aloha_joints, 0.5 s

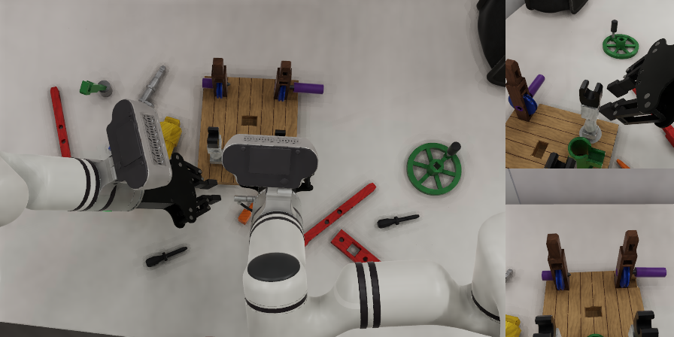R joints 64 119 -149 -90 -167 -90 277, 376 5 115, 63 3 -77, 5 -100 0, 27. L joints -32 -72 142 95 88 30 -140, 325 91 114, 22 -61 -76, -94 -34 0, 15. Camera 105 10 1018, 27 3 -96, 10 -99 0
[-0.552, -1.259, 2.483, 1.665, 1.534, 0.524, -2.438, 0.24, 1.120, 2.083, -2.603, -1.568, -2.919, -1.576, 4.843, 0.43]

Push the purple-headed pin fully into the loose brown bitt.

[-0.552, -1.259, 2.483, 1.665, 1.534, 0.524, -2.438, 0.25, 1.196, 1.709, -2.292, -1.471, -2.331, -1.353, 4.188, 0.00]
